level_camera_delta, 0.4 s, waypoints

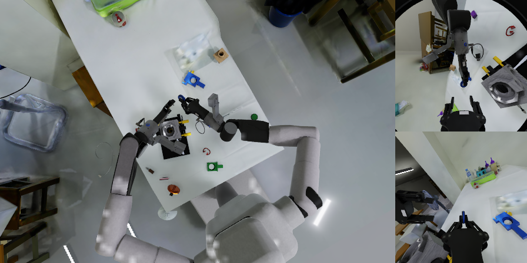R -79 1137 208, -81 12 57, 54 52 66, 7. L -122 1057 161, 40 67 62, -41 74 -54, 50. Camera 1318, -1 100 5, 100 1 0

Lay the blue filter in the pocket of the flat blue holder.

R484457486494500528493 L500500500
